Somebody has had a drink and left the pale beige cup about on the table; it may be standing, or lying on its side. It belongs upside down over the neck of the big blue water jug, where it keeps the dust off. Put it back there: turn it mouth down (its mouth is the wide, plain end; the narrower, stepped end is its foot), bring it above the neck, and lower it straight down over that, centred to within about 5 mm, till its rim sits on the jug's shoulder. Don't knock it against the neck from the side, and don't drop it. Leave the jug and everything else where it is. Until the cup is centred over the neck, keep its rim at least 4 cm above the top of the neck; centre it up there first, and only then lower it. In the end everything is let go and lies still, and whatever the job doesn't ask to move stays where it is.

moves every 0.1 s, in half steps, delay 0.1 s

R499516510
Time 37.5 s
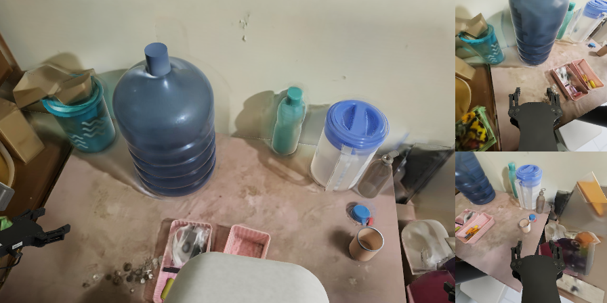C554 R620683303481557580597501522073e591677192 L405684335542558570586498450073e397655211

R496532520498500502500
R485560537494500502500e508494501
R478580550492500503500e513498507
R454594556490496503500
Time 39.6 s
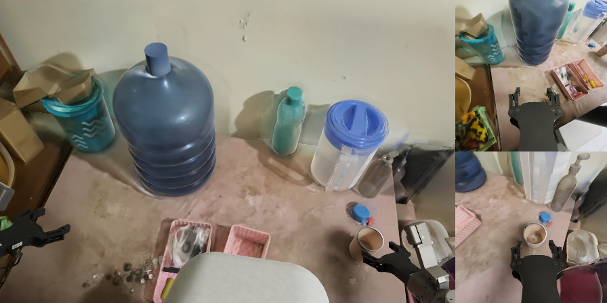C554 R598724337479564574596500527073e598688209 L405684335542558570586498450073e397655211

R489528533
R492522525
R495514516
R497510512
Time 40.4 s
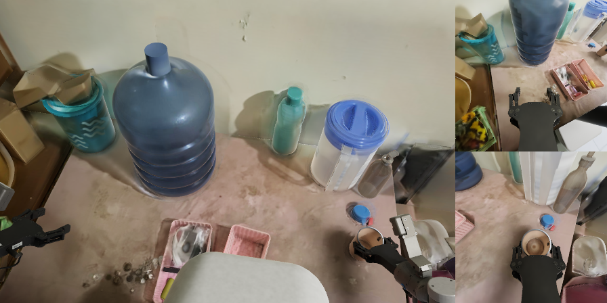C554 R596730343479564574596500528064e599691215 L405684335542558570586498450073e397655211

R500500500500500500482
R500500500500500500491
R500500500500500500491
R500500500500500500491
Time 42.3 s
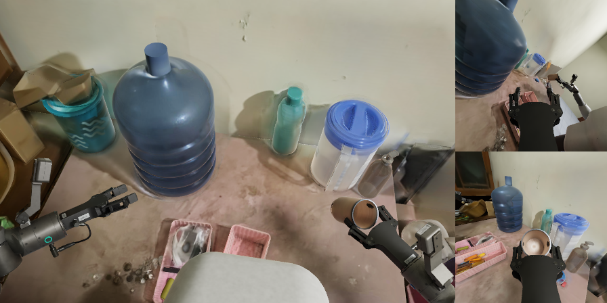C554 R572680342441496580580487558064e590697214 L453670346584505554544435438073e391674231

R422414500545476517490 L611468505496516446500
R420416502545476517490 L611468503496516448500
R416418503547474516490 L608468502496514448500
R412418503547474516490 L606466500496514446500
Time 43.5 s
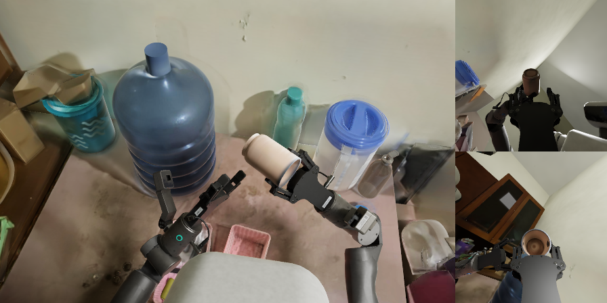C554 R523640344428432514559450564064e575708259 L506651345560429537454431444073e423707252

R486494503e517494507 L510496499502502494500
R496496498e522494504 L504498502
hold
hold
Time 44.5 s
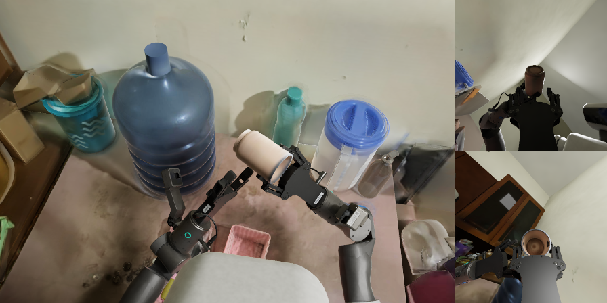C554 R522639345428432514559451564064e575707260 L509649347559428537452432444073e428709256

L522454520
L524456520
L521462514
L517470513
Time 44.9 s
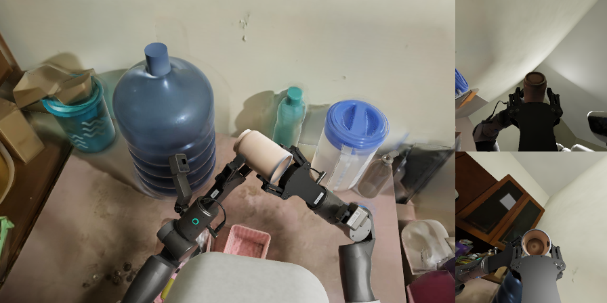C554 R522639345428432514559451564064e575707260 L513641352559428537452432444073e432710261

L511480509
L507486508
L502494504498500498491
L500498502498500498491
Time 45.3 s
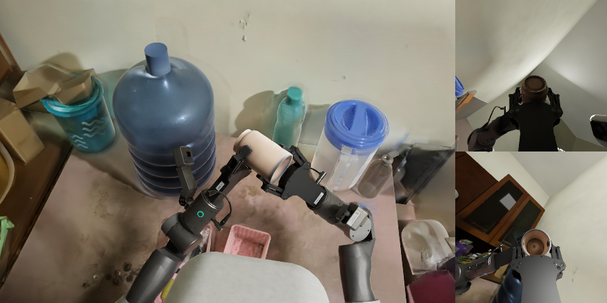C554 R522639345428432514559451564064e575707260 L515638353559428536452433444070e434710264

L500500500500498500482
L500500500500498500482
L500502500500500500482
L500502500500500500491
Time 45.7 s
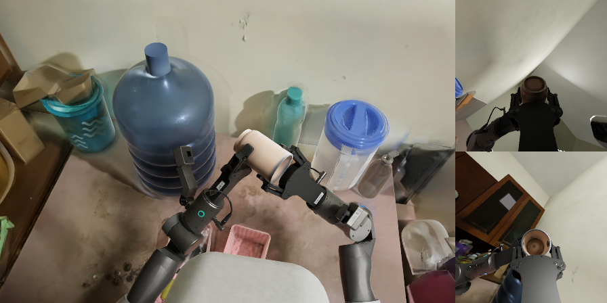C554 R522639345428432514559451564064e576707260 L515637353558427537452433444063e435710264

L500502500500500500491
L500502500498500500491
hold
hold
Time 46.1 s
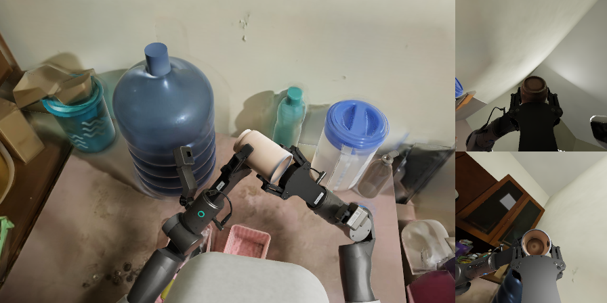C554 R522639345428432514559451564064e576707260 L515638353558428537452433444063e435710264

hold
hold
R500500500500500500514
R500500500500500500511
R500500500500500500508
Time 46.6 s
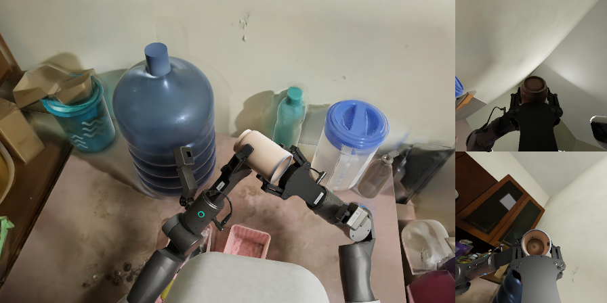C554 R522639345428432514559451564071e576707260 L515638353558428538452432445063e435710264

hold
hold
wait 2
R508508499
R516516499
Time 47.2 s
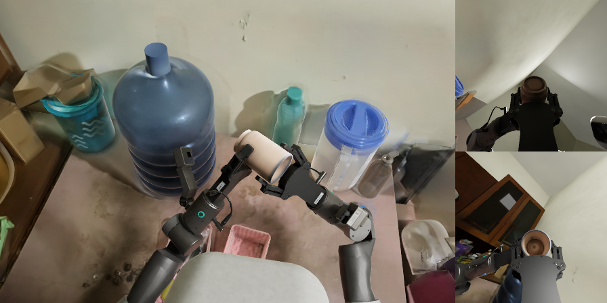C554 R522639344428432513559450564072e577707260 L515638353558428537452432445063e435710264

R532532498
R544544497e543490483
R552550498e555486482 L498484500
R552556496 L498468502
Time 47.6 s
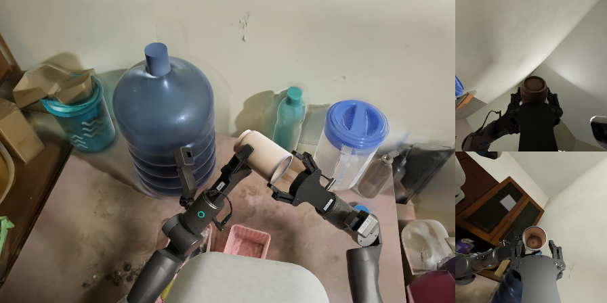C554 R530645343429431513559450563072e581706257 L515637353559428538452432445063e435710265

R546550496 L493434511507496510490
R540540499 L489410519509492517490e489492563
R528526500e546480496 L470386520518488531490
R520520502e550478498 L457380517523484542490
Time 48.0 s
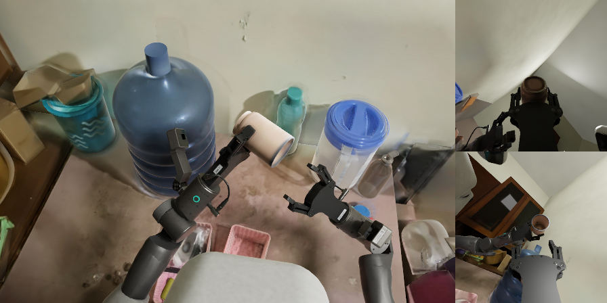C554 R538653342429431514560451563072e587704255 L514623357567435537464428440063e431707275

R506514502 L429386512526482546490
R500506502 L412400505526482548490
L393428514526478548490
Re522488504 L381448521526478548490e401420538
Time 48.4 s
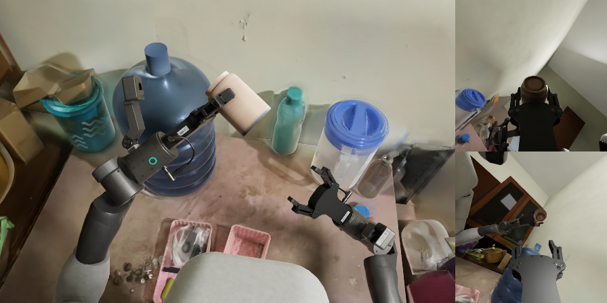C554 R539654342428432514559451564072e592702255 L498604359582455536496433426063e415696291

Re526486504 L386474551524478548490e414418531
L393484573524478548490
L413496589520480547490
L429496592520480545490
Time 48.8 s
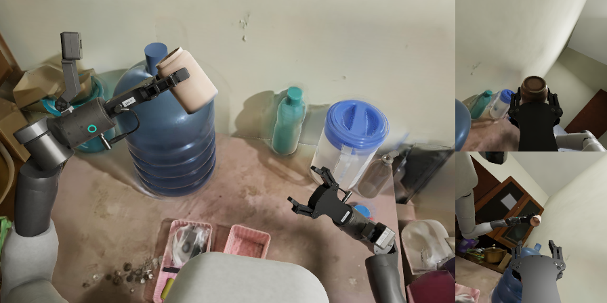C554 R539654342428432514559451564072e594701255 L478603372588480543529450418063e400679298

L450498578515484537490e451410516
L461494565512488529490e450412504
Re516490503 L474500550510490523490
Re516490503 L485498533505494514490
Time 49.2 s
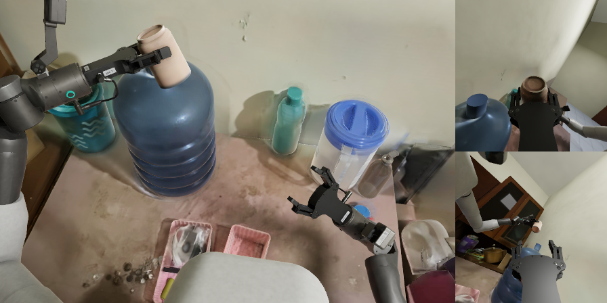C554 R539654342428432514560451564072e595700255 L470603386587495550546467418063e393665301

L493498513502498506490
L496498504e487486493
Le489488491
hold
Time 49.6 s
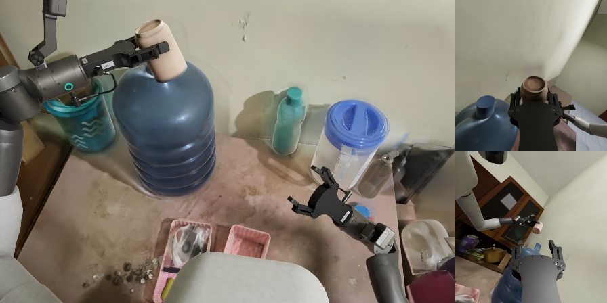C554 R539654342428432514559451564072e596699255 L469603387586497551547469418063e391662302

hold
L498496500
hold
hold
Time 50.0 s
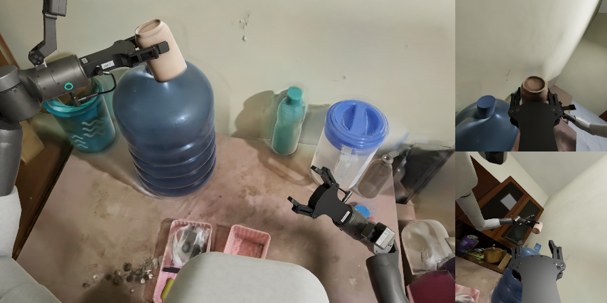C554 R539654342428432514559451564072e597699255 L469603387586497551547469418063e391661302

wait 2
L493498517503496508490
L489496533505494514490
L480496556512492525490
L476502574515488533490e504438528
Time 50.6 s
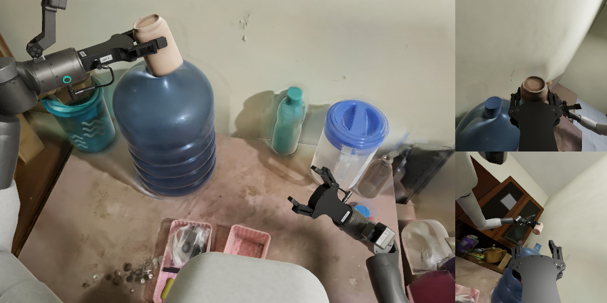C554 R539654342428432514559451564072e597699255 L466603394584504554554479418063e392656305

L475502590515486535490e513434535
L474502598515486537490
L483498586510494521490
L489494569504498506490
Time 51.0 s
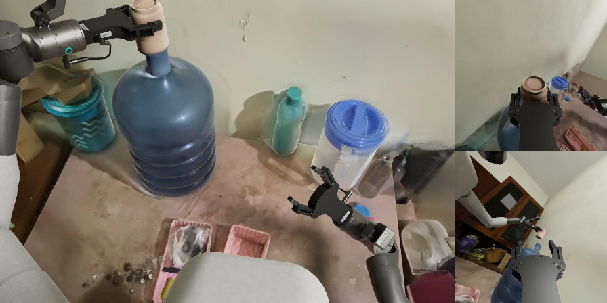C554 R539654342428432514559451564072e597699255 L461604413577517562563500422063e395645311

L490498553
L497500534
L499498516
L502500506
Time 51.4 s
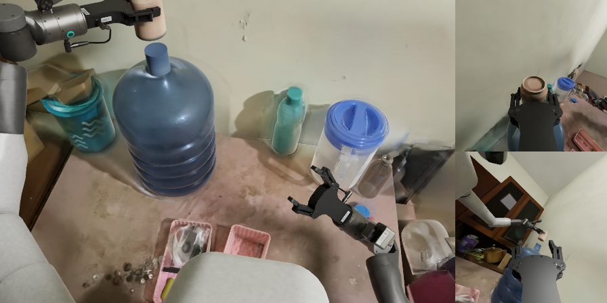C554 R539654342428432514559451564072e597699255 L459604421576517563564500423063e399641315

hold
hold
hold
L502506500
L502512500
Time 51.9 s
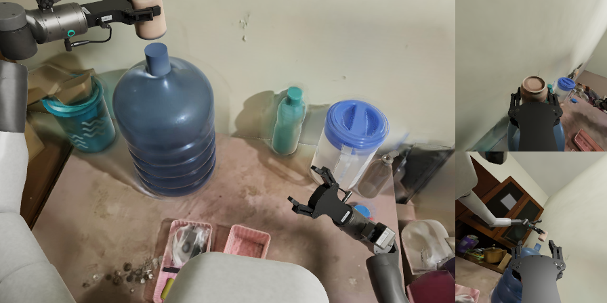C554 R539654342428432514559451564072e597699255 L459604421576516563564500423063e399642316

L502526500
L498534500
L498546500
L498550500
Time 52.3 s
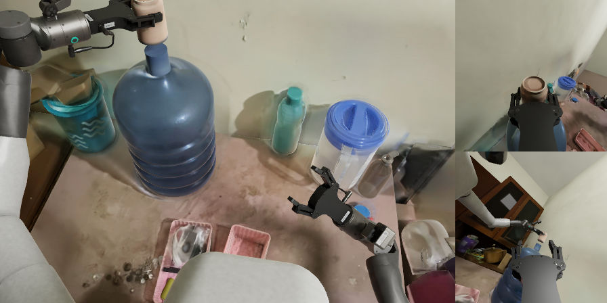C554 R539654342428432514559451564072e597699255 L460610421576516563563501423063e398645314

L500554500
L500554500
L500554498498500500490
L498552498
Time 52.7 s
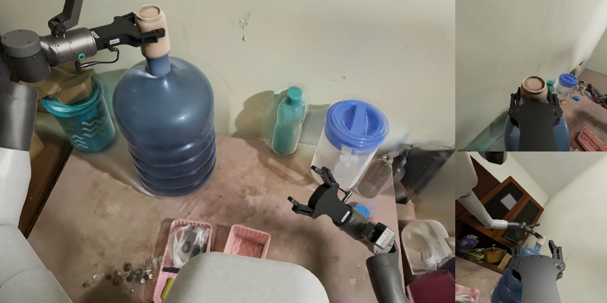C554 R539654342428432514559451564072e597699255 L460620421576516563563500423063e396649312

L498548500
L500544500e499526492
L500534500e502522496
L502528498
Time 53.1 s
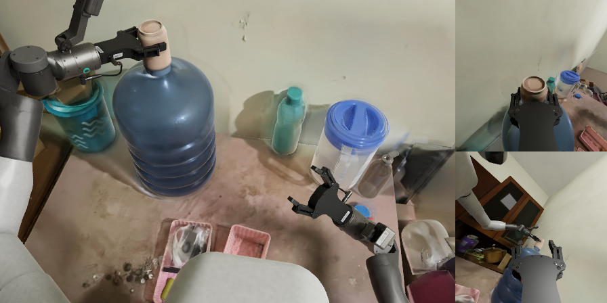C554 R539654342428432514559451564072e597699255 L459627421576517563564500423063e395653310

L502518498
L500512500
L498506500
L498504500
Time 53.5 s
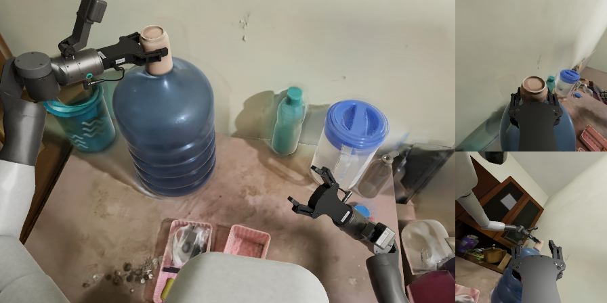C554 R539654342428432514559451564072e597699255 L460629421576516563563500423063e395655309

L498504500
L500504500
L500504500
L498504500
L498504500
L500504500
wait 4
L500502500498500500514
L500502500498500500511
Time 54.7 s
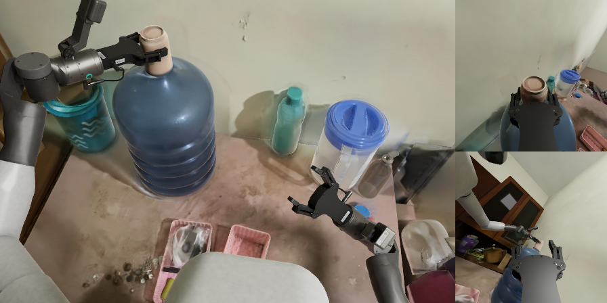C554 R539654342428432514559451564072e597699255 L460630421576517563564500423064e395655309

L500500500500500500508
L500494500
L500494500
L500494500
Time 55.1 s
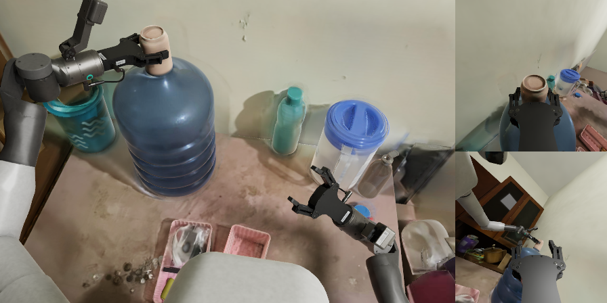C554 R539654342428432514559451564072e597699255 L460631421576517563564500423071e394655308

L500496500
L491496493
L483496485
L468496472
L457496465
L449492460
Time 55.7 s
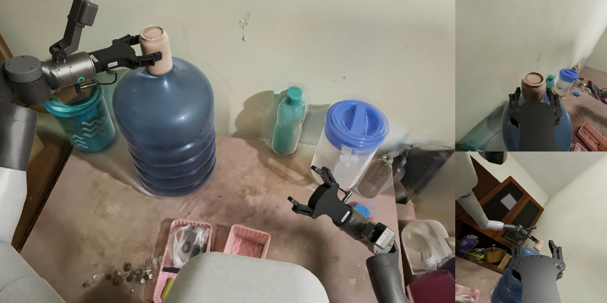C554 R539654342428432514559451564072e597699255 L454629416576517563563500423071e391654304

L446490456
L453492462
L462494471
L474496480
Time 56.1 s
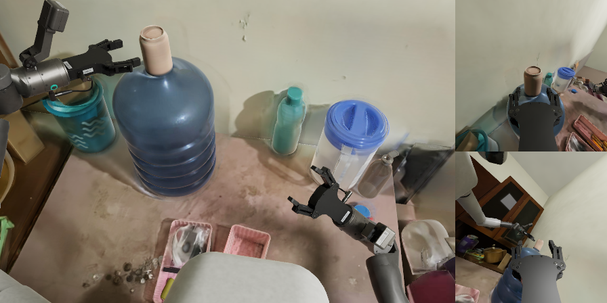C554 R539654342428432514559451564072e597699255 L444627408576517563564500423071e385652296

L483496485
L493500492
Le502508502
hold
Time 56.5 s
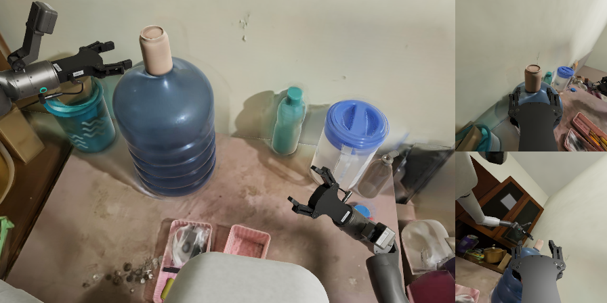C554 R539654342428432514559451564072e597699255 L442626407576517563564500423071e383651294

hold
hold
hold
hold
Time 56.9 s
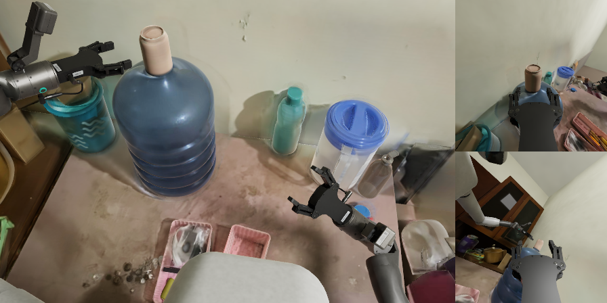C554 R539654342428432514559451564072e597699255 L442626407576517563564500423071e384652294

hold
hold
hold
hold
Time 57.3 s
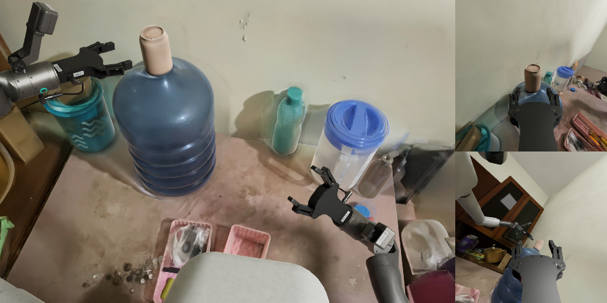C554 R539654342428432514559451564072e597699255 L442626407576517563564500423071e384652294

hold
hold
hold
hold
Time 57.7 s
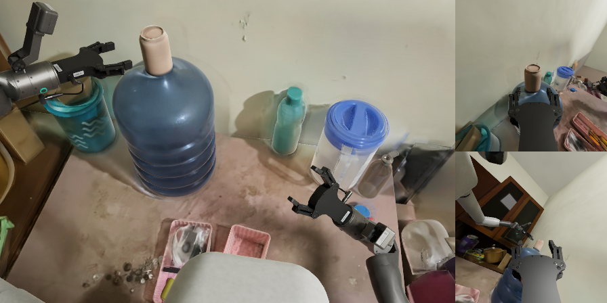C554 R539654342428432514559451564072e597699255 L442626406576517563564500423071e384652294

hold
hold
hold
